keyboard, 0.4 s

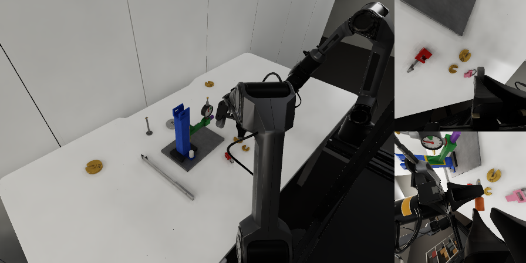R 233 573 650, -61 59 -52, 52 80 29, 27. L 182 599 645, 29 88 36, 24 -44 87, 14. Camera 686, 0 69 72, 100 0 0

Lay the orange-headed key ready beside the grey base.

R> d4 r4 w3 L> x14
